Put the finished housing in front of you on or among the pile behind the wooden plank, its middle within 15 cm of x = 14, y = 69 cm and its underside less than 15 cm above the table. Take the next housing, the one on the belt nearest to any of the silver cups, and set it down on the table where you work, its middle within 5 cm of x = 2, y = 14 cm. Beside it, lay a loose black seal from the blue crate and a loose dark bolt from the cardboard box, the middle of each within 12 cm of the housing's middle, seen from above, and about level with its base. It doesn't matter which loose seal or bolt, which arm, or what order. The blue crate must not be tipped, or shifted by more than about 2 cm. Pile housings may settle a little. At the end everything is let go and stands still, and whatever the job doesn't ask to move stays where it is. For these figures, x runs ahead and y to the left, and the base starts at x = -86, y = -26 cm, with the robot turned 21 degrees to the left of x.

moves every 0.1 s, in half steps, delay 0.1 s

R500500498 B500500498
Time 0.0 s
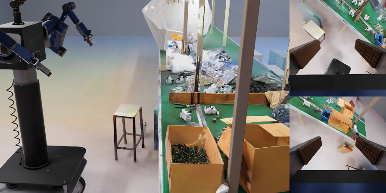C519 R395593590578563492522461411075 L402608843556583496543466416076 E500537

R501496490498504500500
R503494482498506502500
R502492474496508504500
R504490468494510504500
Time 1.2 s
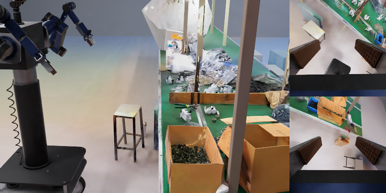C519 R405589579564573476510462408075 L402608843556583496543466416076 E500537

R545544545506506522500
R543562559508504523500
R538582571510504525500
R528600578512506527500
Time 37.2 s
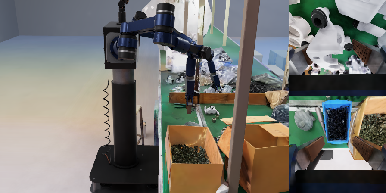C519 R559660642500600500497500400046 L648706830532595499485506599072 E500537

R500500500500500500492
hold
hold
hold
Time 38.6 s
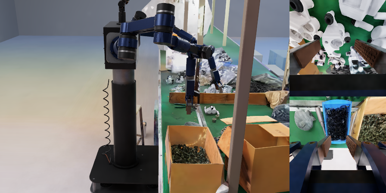C519 R559660642500600500497500400036 L646691829532595498485508599074 E500537

L466362509
L458368513
L454386513
L460414511
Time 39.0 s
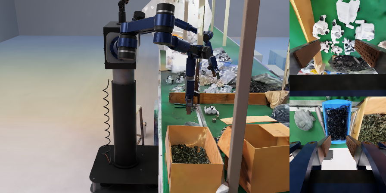C519 R559660642500600500497500400036 L637665831532595498485507599074 E500537

L474448509
L490478504
L500494502
hold
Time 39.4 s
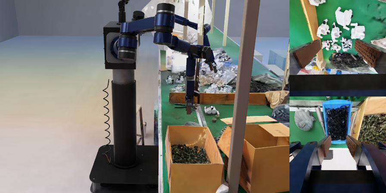C519 R559660642500600500497500400036 L633658832532595498485508599074 E500537

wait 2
R504520500
R516570500498502498500
R520626499
R506656502
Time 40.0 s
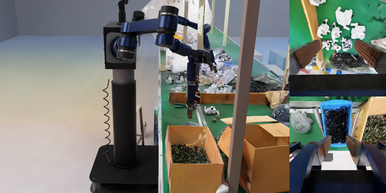C519 R563674641502600499496500400036 L634658832532595497486508599074 E500537

R488650502
R482604503500498504500
R486544502
R496510502
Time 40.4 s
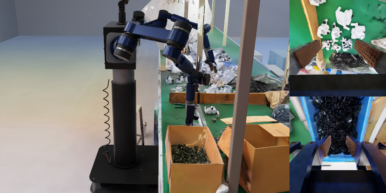C519 R561695642500600500497500400036 L634658832532595497486508599074 E500537

hold
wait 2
R502506498
R504510498
R502512498
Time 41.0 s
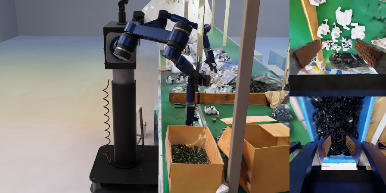C519 R562696642500600499496499400036 L634658832532595497486508599074 E500537

R502508500
R500508500
R500510500
R500510500
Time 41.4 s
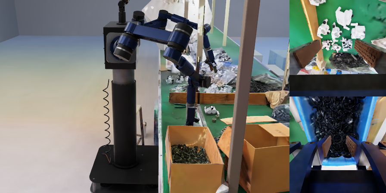C519 R562698641500600499496499400036 L634658832532595497486508599074 E500537

R500508500
R498508500
R500506500
R500506500
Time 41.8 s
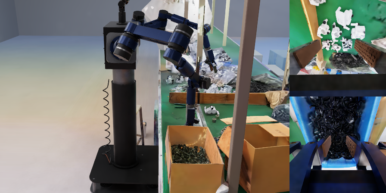C519 R562700641500600499496499400036 L634658832532595497486508599074 E500537

R500506500
R500506500
R500506500
R500504500
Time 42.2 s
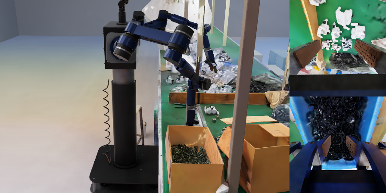C519 R562701641500600499496499400036 L634658832532595497486508599074 E500537

R500504500
R500506500
R498506500
R498504500
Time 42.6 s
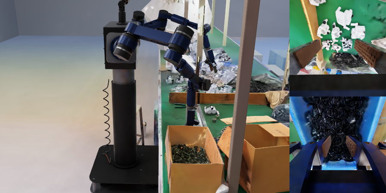C519 R562702641500600499497499400036 L634658832532595497486508599074 E500537

R500504500
R500506502
R500504500
R500502500500500500486
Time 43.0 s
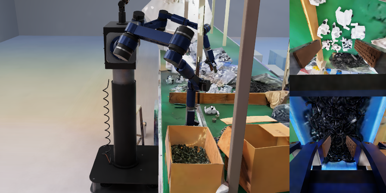C519 R562703642500600499497499400036 L634658832532595497486508599074 E500537

R500500500500500500486
R500500500500500500490
hold
hold
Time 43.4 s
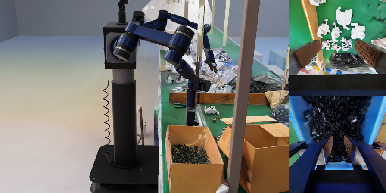C519 R562703642500600500497500400027 L634658832532595497486508599074 E500537

hold
R500500500500500500507
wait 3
R504480510
R511426538502502500500
R510366564
R500328570
R484326563
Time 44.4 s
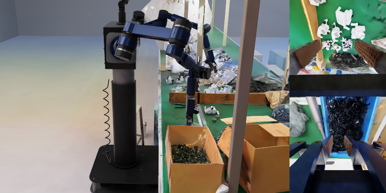C519 R561679653499600500496500400027 L634658832532595497486508599074 E500537

R473354543
R479408523498498498500
R492464508
R500492504
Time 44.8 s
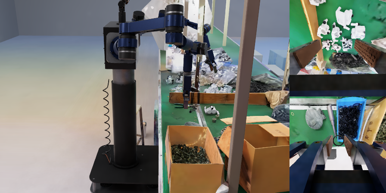C519 R558658658500600499496499400027 L634658832532595497486508599074 E500537

hold
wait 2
R502504502
R506518514
R511534530
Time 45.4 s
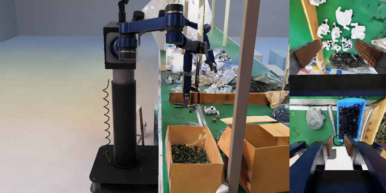C519 R558659659500600499496499400027 L634658832532595497486508599074 E500537

R511552544498500500500
R508568558496500500500
R500580572
R491588584
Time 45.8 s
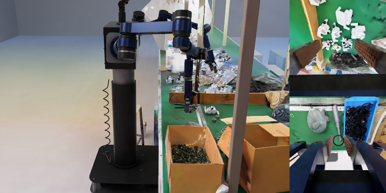C519 R561673671501600497495497400027 L634658832532595497486508599074 E500537

R479592593
R465592599
R453588602
R447580600502496500500
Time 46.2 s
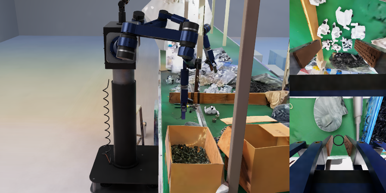C519 R556692691501600497495497400027 L634658832532595497486508599074 E500537

R445568592
R446554576502498502500
R454540558
R471524533502500502500
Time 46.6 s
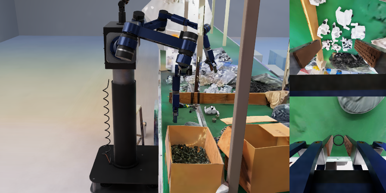C519 R546704707501600499496499400027 L634658832532595497486508599074 E500537

R486508514
hold
hold
hold
